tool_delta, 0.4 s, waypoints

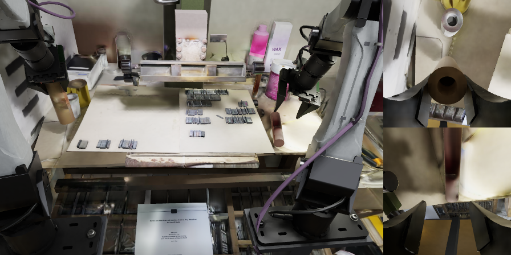R 308 437 664, -13 92 36, 96 20 -18, 66. L -352 385 645, -14 77 62, 96 -6 28, 43. Camera 544, 3 61 79, 100 -5 0

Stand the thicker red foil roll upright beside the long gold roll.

R478507525496493499499 L499497525503503504457
